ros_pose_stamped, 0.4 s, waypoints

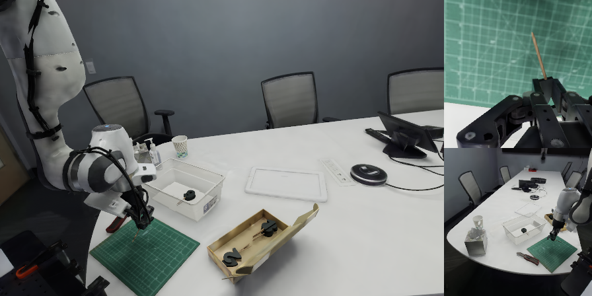R 407 29 98, 1 2 -100, -14 99 1, 18. Camera 125 -531 631, 72 52 -46, 55 -83 -9
pose: {position: {x: 0.4074, y: 0.0293, z: 0.0979}, orientation: {x: -0.072, y: 0.997, z: 0.008, w: 0.005}}
gripper: {position: 0.0175}

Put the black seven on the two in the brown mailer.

pose: {position: {x: 0.4339, y: -0.0579, z: 0.1489}, orientation: {x: -0.373, y: 0.928, z: 0.001, w: 0.002}}
gripper: {position: 0.0005}
